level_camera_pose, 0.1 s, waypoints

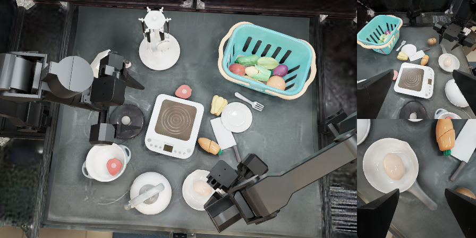R 136 814 -11, -12 98 14, 67 -2 74, 67. L -92 612 156, 77 64 -6, -7 0 -100, 86. Camera 908, 0 98 21, 100 0 0
R534703247488598514567498574067 L477653289577564494493500400086

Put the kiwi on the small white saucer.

R553710256492597523591498541067
